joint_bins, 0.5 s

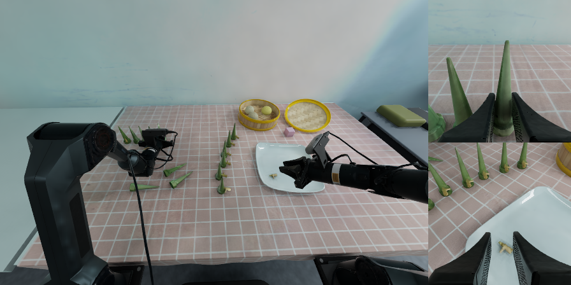R joints -10 76 -22 -90 -40 53, 281 -205 101, 59 54 -60, 67 -74 -1, 23. L joints -2 126 -49 0 -63 -2, 513 280 48, 98 -4 -20, -4 -100 -1, 17. Camera 10 49 515, 69 -3 -72, -4 -100 0

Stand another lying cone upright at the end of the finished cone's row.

128 128 128 128 128 128 60 128 131 127 128 126 128 0
